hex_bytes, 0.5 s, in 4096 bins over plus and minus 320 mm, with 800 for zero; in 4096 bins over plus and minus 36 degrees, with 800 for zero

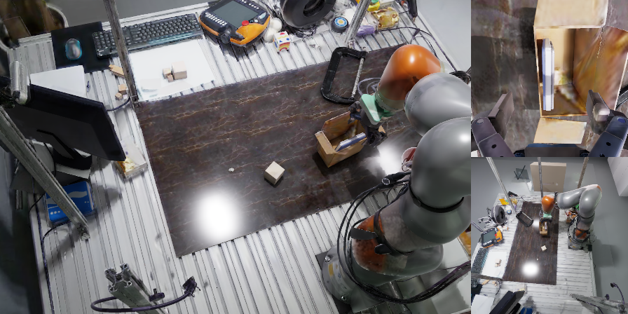R 495 1168 686, -5 100 9, -44 -10 89, 79. Camera 1349, 6 89 44, 100 -7 0

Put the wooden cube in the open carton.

800815757800800800000
